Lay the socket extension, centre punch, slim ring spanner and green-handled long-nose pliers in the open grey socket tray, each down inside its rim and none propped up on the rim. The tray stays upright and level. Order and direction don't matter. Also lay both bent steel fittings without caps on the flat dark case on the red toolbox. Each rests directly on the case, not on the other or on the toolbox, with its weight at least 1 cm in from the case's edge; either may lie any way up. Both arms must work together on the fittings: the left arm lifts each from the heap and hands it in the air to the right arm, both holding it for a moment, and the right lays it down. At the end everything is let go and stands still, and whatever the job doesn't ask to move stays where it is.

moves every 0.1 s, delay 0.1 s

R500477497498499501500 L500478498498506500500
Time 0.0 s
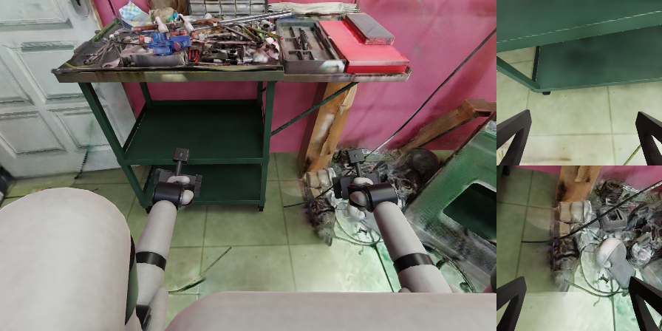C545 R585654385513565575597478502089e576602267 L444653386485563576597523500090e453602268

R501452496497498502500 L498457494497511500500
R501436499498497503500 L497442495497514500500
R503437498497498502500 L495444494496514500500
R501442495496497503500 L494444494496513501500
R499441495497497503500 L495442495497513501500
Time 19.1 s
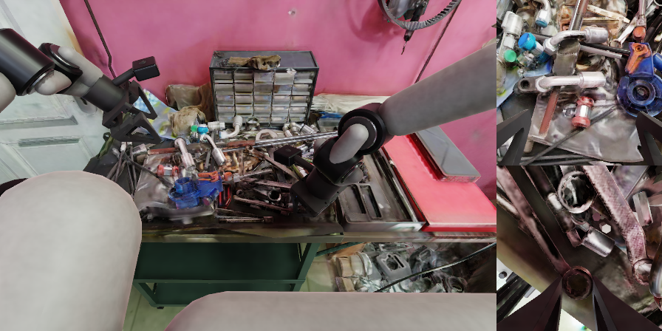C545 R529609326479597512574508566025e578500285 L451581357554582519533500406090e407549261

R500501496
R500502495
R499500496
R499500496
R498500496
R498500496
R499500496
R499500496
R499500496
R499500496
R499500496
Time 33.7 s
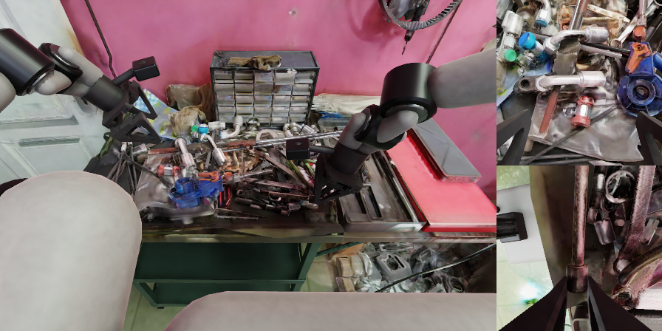C545 R538603326471595491517515597017e591500276 L451581357554582519533500406090e407549261

R535498501501513500490e521503480
R536500502501514500490
R537502502501514499490
R536502501501513499490
R536501501501514500490
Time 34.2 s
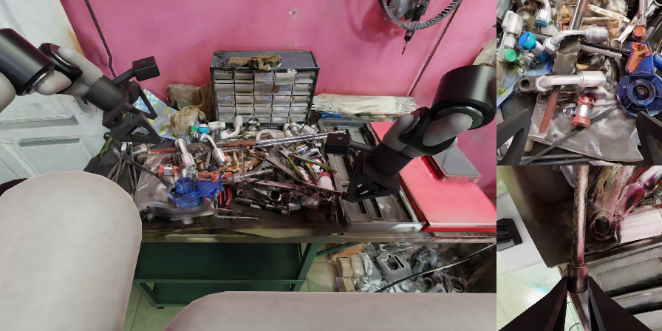C545 R555603326471596499538512592017e599500267 L451581357554582519533500406090e407549261

R538501503502515500490
R538501504502515500490
R536504503501515500490
R536507503501515500490
R530507502501513500490
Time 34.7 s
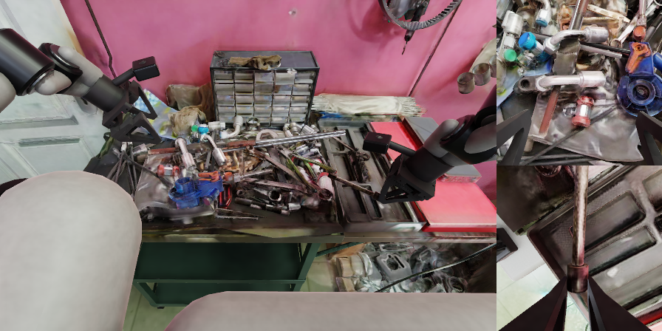C545 R575605327472596509560510579017e604502260 L451581357554582519533500406090e407549261

R524516501501512500490
R519525502501513500490
R513521500501509500490e508514504
R504515499500504500490e506511504
R501513501
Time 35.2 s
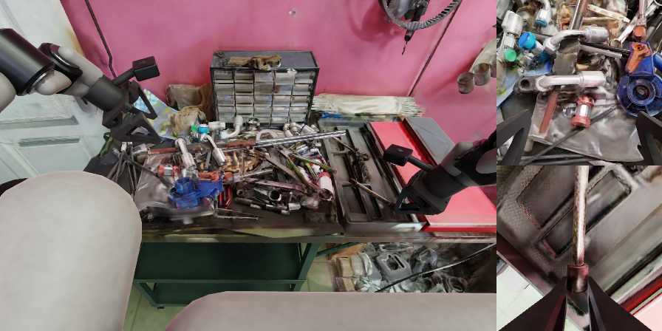C545 R584614327475596514572509569017e607506260 L451581357554582519533500406090e407549261

R499512501
R497510501
R500503503501500500514
R501500503501500500510
R501499502501500500509
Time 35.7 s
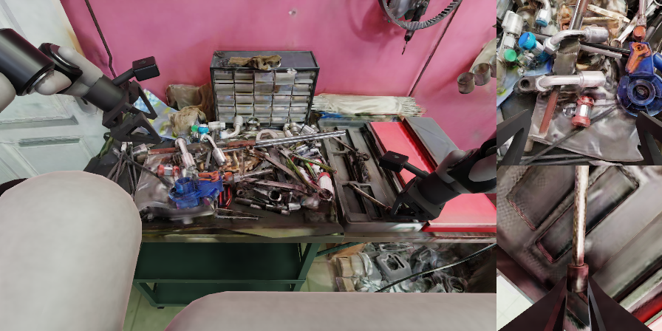C545 R583618327474596514572510568026e607509261 L451581357554582519533500406090e407549261

hold
hold
hold
R500488501501492499500
R501476501501484498500
R488461502502485499500
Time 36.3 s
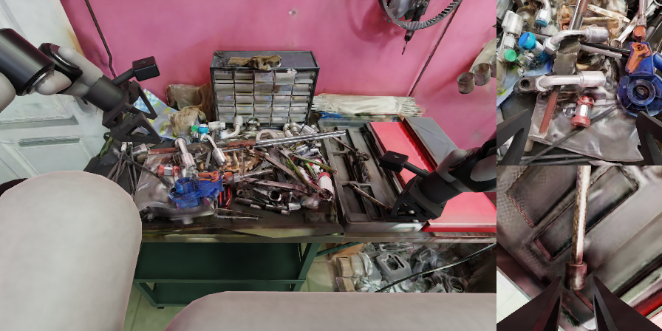C545 R585615327476596511565508576026e607507260 L451581357554582519533500406090e407549261

R477454502502489500500
R467468500501491499490
R465484500501492499490
R463494498500493499494
R464497498499494499500
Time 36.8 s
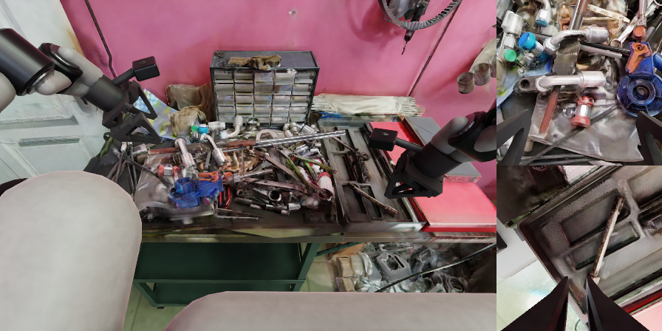C545 R571602328475596510552505585015e604502258 L451581357554582519533500406090e407549261

R462498500500494500500e497504517
R459499499500493500500e497506519
R475502495499495500500
R477504494498496499500
R470500498500495499500
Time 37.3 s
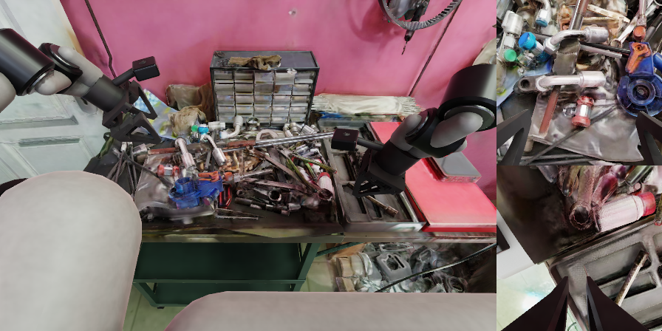C545 R557601329475596509544503590015e602503265 L451581357554582519533500406090e407549261

R458499498500492500500
R472499497499495500500
R475501496499496499500
R470501497500495499500
R459499497500492500500
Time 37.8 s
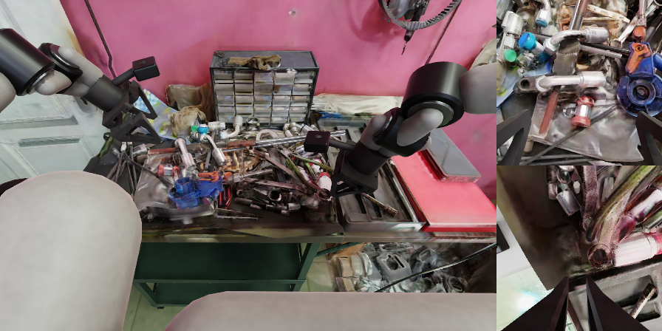C545 R544601329476597508537502593015e598504273 L451581357554582519533500406090e407549261

R473499496499495500500
R475500496499496500500e492508516
R471501498499495499500e489510520
R459501496499493499500
R474501495499495499500
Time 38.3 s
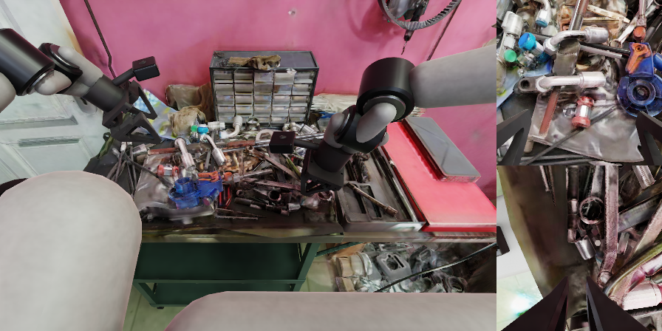C545 R528601329476597505527501596015e593506282 L451581357554582519533500406090e407549261

R476500498500496499500
R473500500500495499500
R461500498500493500500
R462507496499493500500
R467514498500494499500
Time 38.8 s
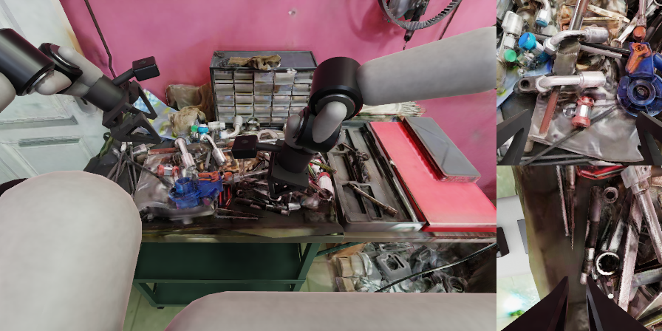C545 R510602329476597503515501599015e583510291 L451581357554582519533500406090e407549261

R473515497500495499500e481519518
R481515497500496499500e487518514
R488515499500497499500
R493515501
R494513500500498499500
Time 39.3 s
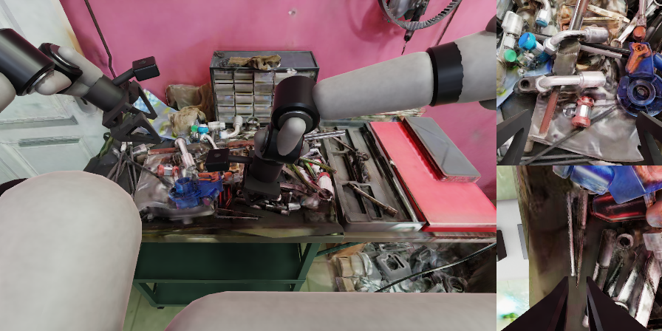C545 R501609329476597502509501600015e576517298 L451581357554582519533500406090e407549261

R495511499
R496508498
R496507499500499499500
R497507500
R498505500
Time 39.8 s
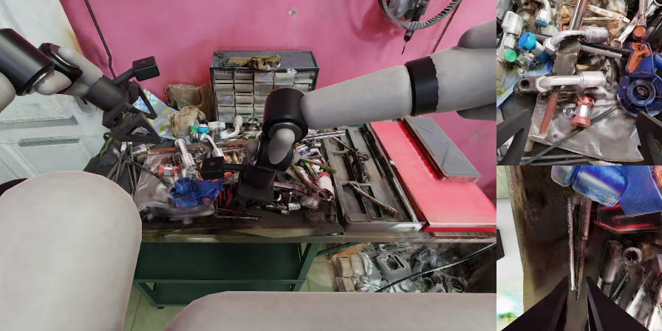C545 R499613329477597501507501600015e573520300 L451581357554582519533500406090e407549261

R499505499
R500506500
R501505500
hold
hold
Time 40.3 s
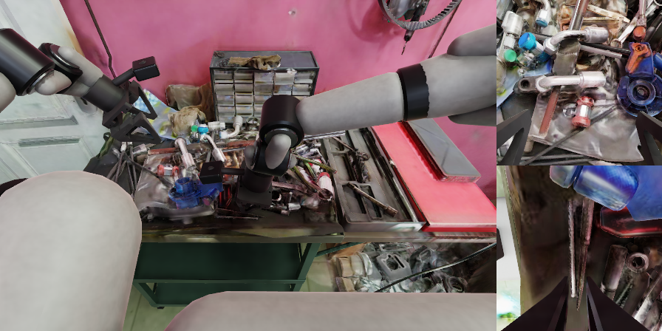C545 R499615328477597501507501600015e572523301 L451581357554582519533500406090e407549261

hold
R495501504500504500500
R491503507500508500500
R492504503499506500500
R496505498
R499506497
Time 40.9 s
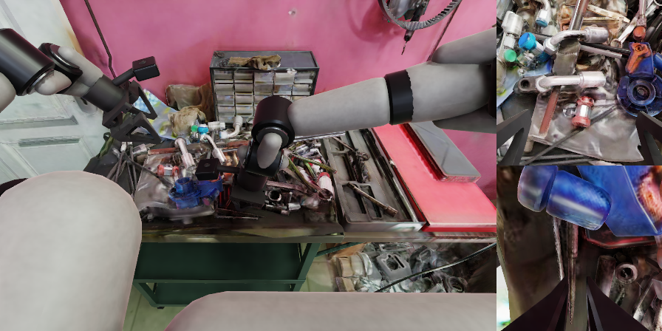C545 R496617331477597504513499599015e570525302 L451581357554582519533500406090e407549261

R499505499
R499507498
R499508498
R499508500
R499505503
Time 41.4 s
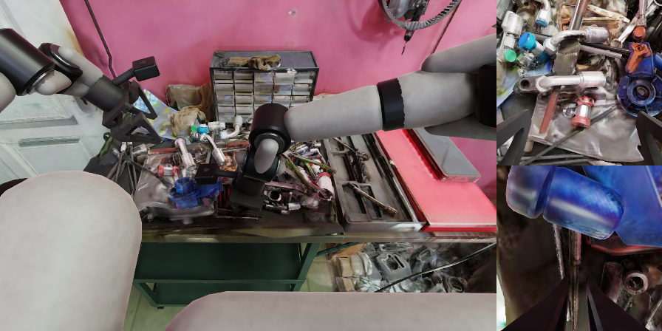C545 R495621331478597503514500599015e569528303 L451581357554582519533500406090e407549261

R499504503
R499504502
R499503500
R500503499
R500502499499500500485
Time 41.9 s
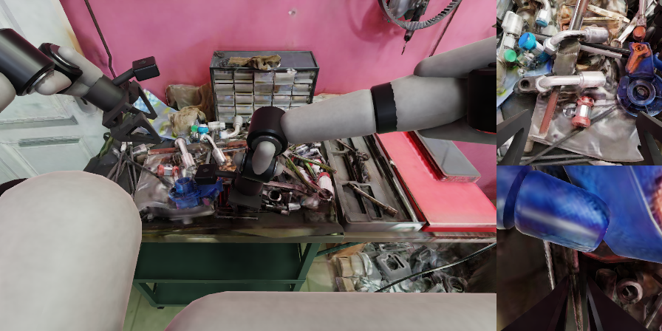C545 R495622333478597504514499599015e568529303 L451581357554582519533500406090e407549261

R501501499499500500485
R501500499499500500492
R501500498499500500492
R500500498499500500492
R503495498
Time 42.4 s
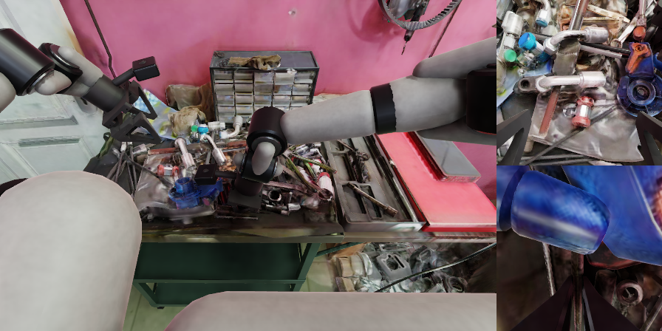C545 R495622333478597504514499599009e569527303 L451581357554582519533500406090e407549261

R506489497
R515469496
R523452495
R517463500e520477489
R508485501e510494496
R501501494
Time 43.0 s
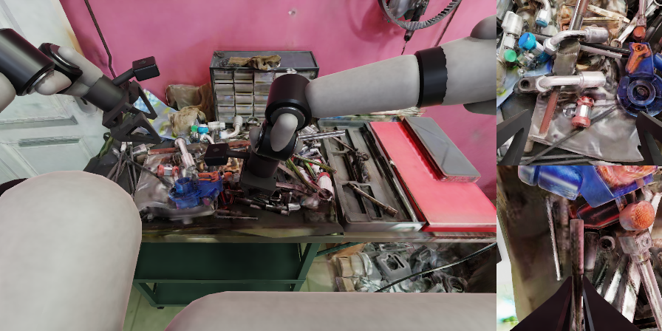C545 R501608334477597506516498599009e575519299 L451581357554582519533500406090e407549261

R501502493
R500499496
R500499496
R500499497
R500499498
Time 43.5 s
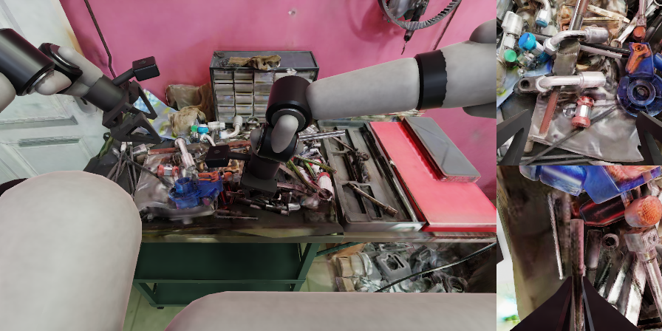C545 R501609332478597504515499599009e576520299 L451581357554582519533500406090e407549261

hold
hold
R513492501500504500492
R526484503500509500492
R535480507500512500492
R536479513502513500492
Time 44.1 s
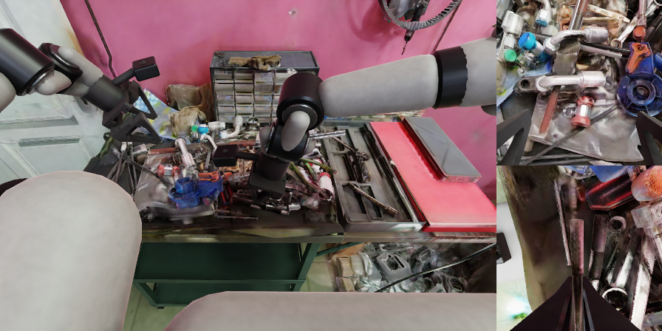C545 R507607331478597503521502598009e580518297 L451581357554582519533500406090e407549261

R536482510501513500492
R534485509501512500492
R534487511501512500492
R534490512501513500492e520498485
R532492512501513500492e518500487
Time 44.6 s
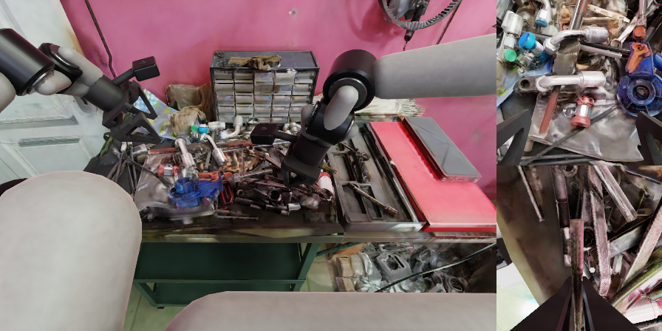C545 R524600335479597508540501591009e590513288 L451581357554582519533500406090e407549261

R532496512501513500492
R535500511500514499492
R534500513500514500492
R535501515500514500492
R537502515500515500492
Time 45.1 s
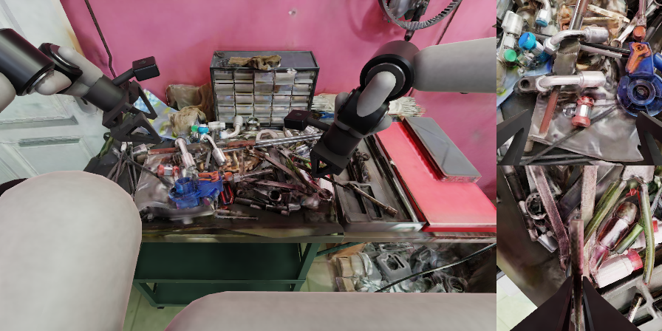C545 R539598339481597513559501581009e597512283 L451581357554582519533500406090e407549261

R533501514501514500492
R533500515501514500492
R534500516501514500492
R534499516501514500492
R533500515501514500492
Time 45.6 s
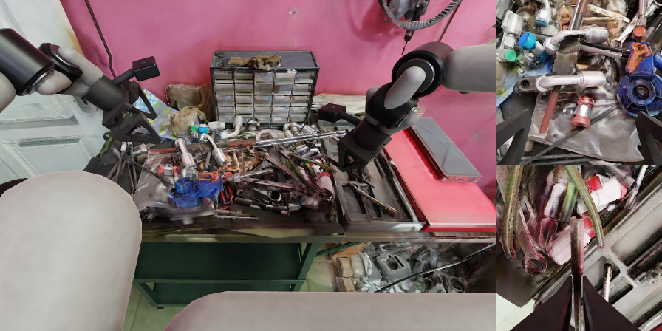C545 R557599346486598516577501564009e601513279 L451581357554582519533500406090e407549261

R534500516501514500492
R533500515501514500492
R534502515501514500492
R534505515501515500492
R529505513501513500492
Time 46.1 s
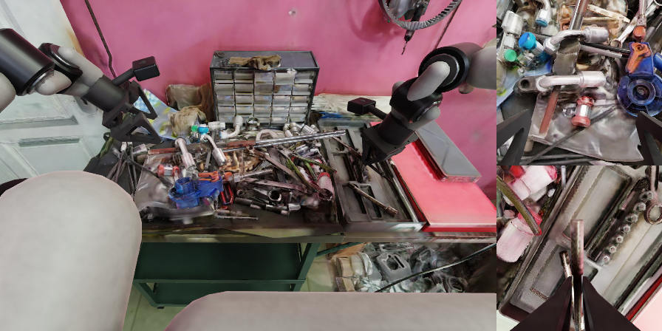C545 R571600351489598519588501547009e602514278 L451581357554582519533500406090e407549261

R525512510501512500492 L501500501502506504460
R524517512501514500492 L502500502505512509460
R523528509501515500492 L502501502506515511460
R516533507501513500492 L500496504507515511474
R506524503500507500492e494507508 L499495503505510507490
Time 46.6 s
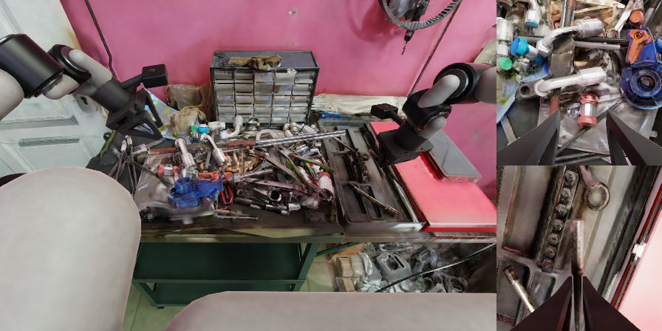C545 R584609356494597522597500526009e603519279 L452583357549586516517509402035e407547262

R503517502500503500492e493501507 L499498503504510507500
R500510504 L499500504506513509500e501489504
R498506507 L501499504507515510500e501489504
R500508503 L499497505507515511500
R501505502500501500514 L499496505507515511500
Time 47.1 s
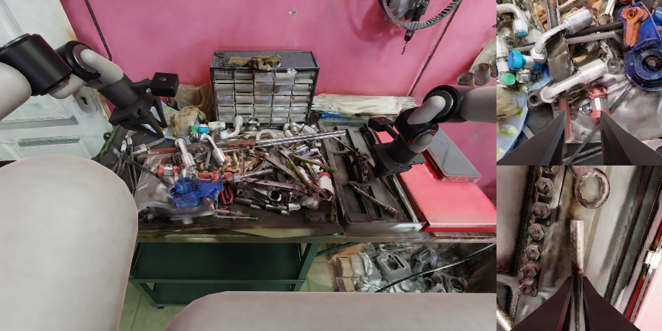C545 R585618356495597522598500521009e602521282 L453584358537592514489520403028e408543264

R502501502501501500508e494494503 L501497504507515510500
R502487502504494502507e499483493 L501499504507515510500
R501474503507487504500 L501500504507515511500e502493505
R500463505508490503500 L501499504506513509500e502491504
R497459505505495501500 L500496504506511508500
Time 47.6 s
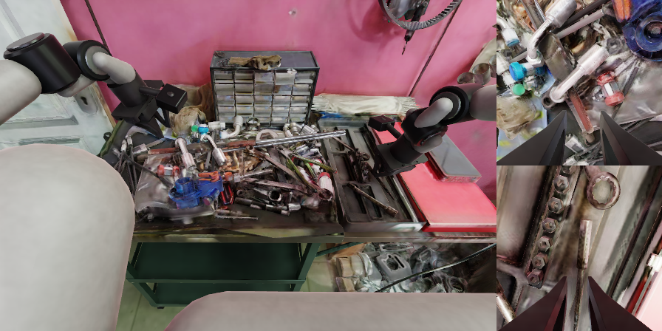C545 R584612356488596527595502532017e602517279 L455585359526595515460525412028e409543266

R493461502503497501500 L498495506506509507500
R495475501 L500497504503506504500
R487480501502496501521 L501499503503508505500
R478479501503494502521 L500500503505511508500e501492503
R477482500503494502513 L501499502505510507500e501490502
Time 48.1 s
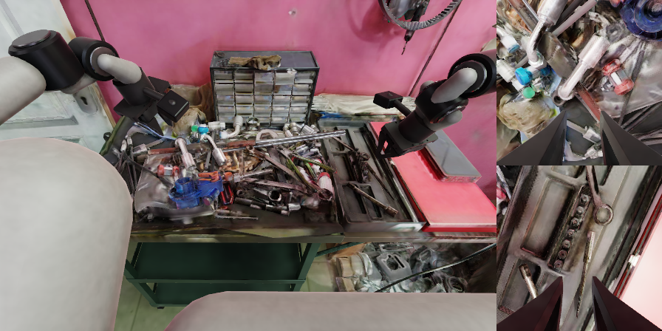C545 R579599356485594529592502539036e602510275 L455585360519596519444526422028e409542267

R474487503504494502500 L499496504505508506500
R468495503504492503500 L498496505505509507500
R462497503505491503500 L500498505505510507500
R475498503504494502500 L501498503503506504500
R476499503504494501500 L500501503503506504500e501494502
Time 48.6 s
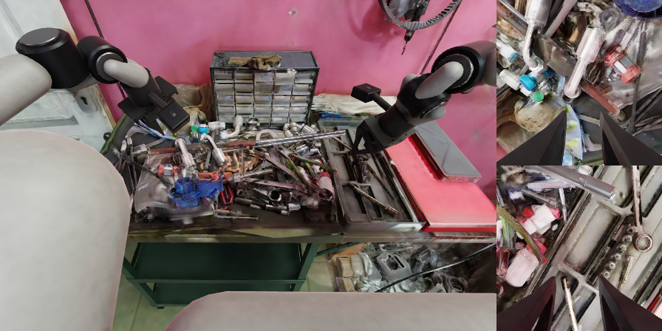C545 R565596357478592532587504549037e601509275 L455585361513596523431526432028e410541268

R471499504505493502500 L500504503504508506500e502495503
R462498503506491503500 L501503505505510507500
R474500502504494501500 L501500504503506505500
R477499503504494501500 L503503505504506504500
R471499504505493502500 L502508505505509506500
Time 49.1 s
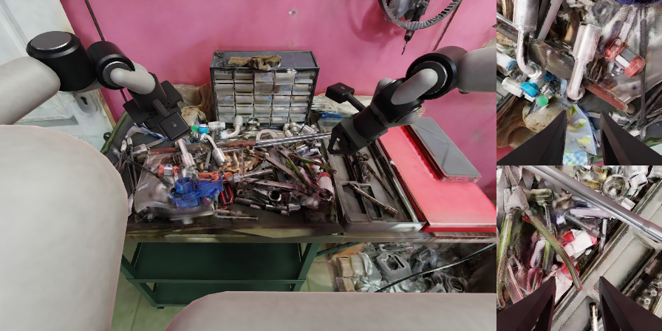C545 R551596358471589535580503559037e599510278 L455587363507596527421522442028e411542269

R465499503505492502500 L504511504504510506500
R472499502504493502500e498508509 L504508502502507504500
R480501503503495501500e499508507 L503508503502505503500
R485504502502497501500 L502508503502505503500
R486506502502497500500 L502510502502505503500e502502502
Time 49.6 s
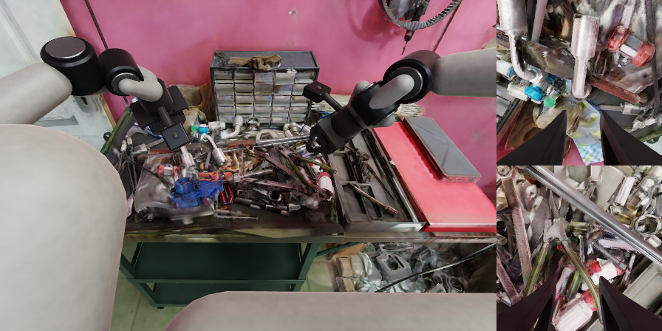C545 R538596359464586536573502568037e597513282 L456590365502594533412518455028e412545271

R486503503503498501500 L501509502501504502500
R489502503503498501500 L500506502501503502500
R492502502 L501503503502502502500
R492501501502498500500 L502503502502503502500
R492501502 L502503502501503501500
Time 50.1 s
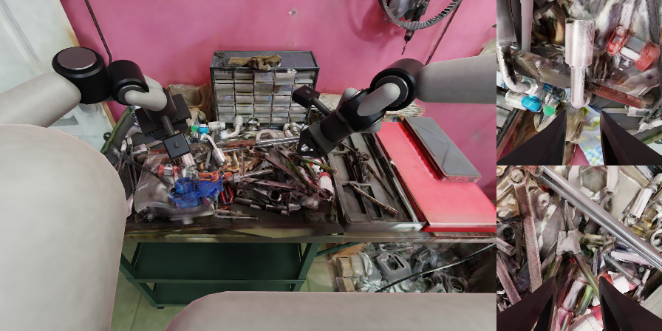C545 R533598359461585537570501571037e596515284 L456594366500594535410515460028e412546272

R492501502502499500500 L502503501501503501500
R492502502 L502504501501503501500
R496500503 L500503501
R499500503 L501502500
R501499503
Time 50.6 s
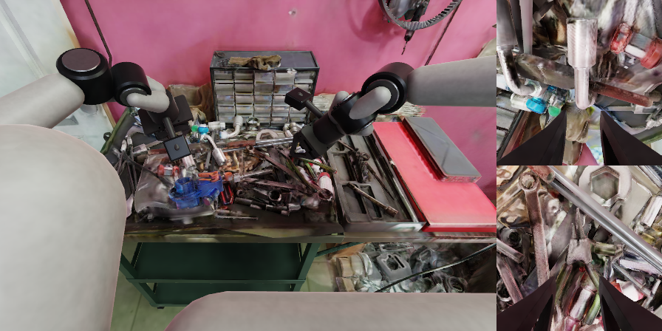C545 R530598359461584537569501572037e595516286 L457594366501593536408515463028e413547272

R501499503
R501499503
R501499502
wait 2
R501499502
R501499502
hold
R497505504500498500500
R494510507
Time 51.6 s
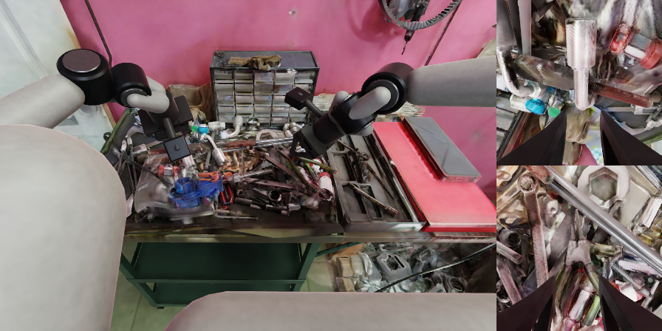C545 R530599360461584538569499573037e595517286 L457595366501593536408515463028e413547272

R491513507500498501500
R489512507500497501500
R492510506
R494508504
R495505503
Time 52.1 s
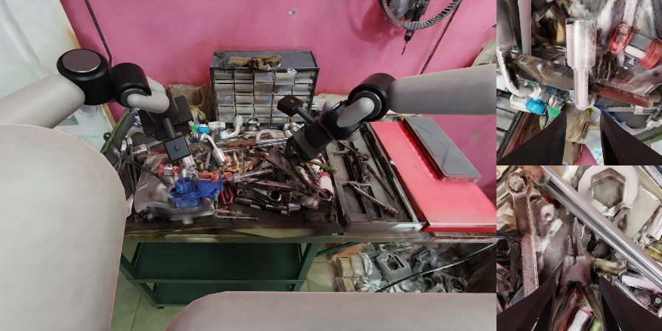C545 R526605363460584537567499574037e592520290 L457595366501593536408515463028e413547272

R496505503
R497504503
R498504502
R499503501500500501463
R500502500499500501463
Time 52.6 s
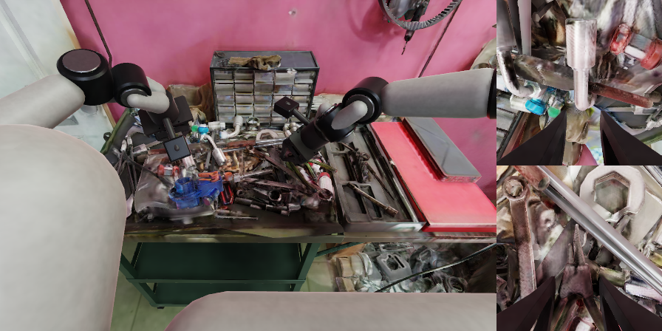C545 R526606365460583538567498574029e591522291 L457595366501593536408515463028e413547272

R498502498499500501472
R498501497499500500473
R498502498499500500473
R501497496
R503491494
R510471487
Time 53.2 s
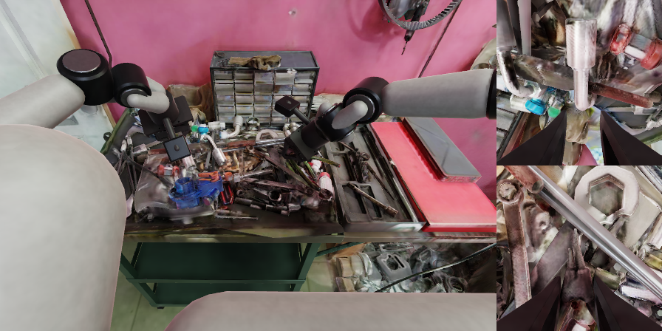C545 R526606365460583538567499574028e592520290 L457595366501593536408515463028e413547272

R517453481
R514462491
R508483501
R499500498
R498501496
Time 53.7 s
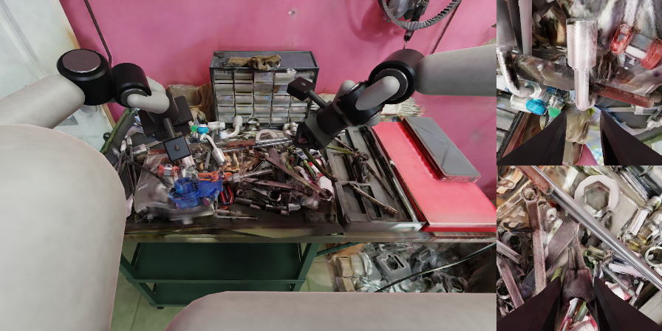C545 R531593361460583539567498574028e596513284 L457595366501593536408515463028e413547272

R499500497
R499500498
R499500498
R499499498
R499499497
R499500497
R499499498
hold
R499499498
R499499498
R514502496496505499490 L501509503
